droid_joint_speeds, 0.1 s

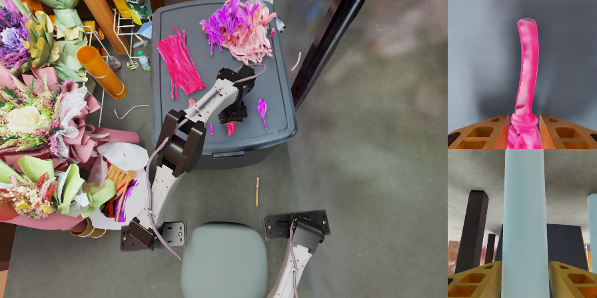R joints 154 197 139 -80 15 -17, -235 -70 -288, 75 -9 -65, 6 100 -6, 35. L joints -37 143 122 -70 -1 -40, 386 -50 8, 0 3 -100, 6 -100 -3, 22. Camera 2 -2 822, 32 -2 -95, -8 -100 -1

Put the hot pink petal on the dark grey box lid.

[0.00, 0.00, 0.00, 0.00, 0.00, 0.00, 1.00, 0.01, 0.00, 0.00, 0.04, 0.00, 0.01, 1.00]
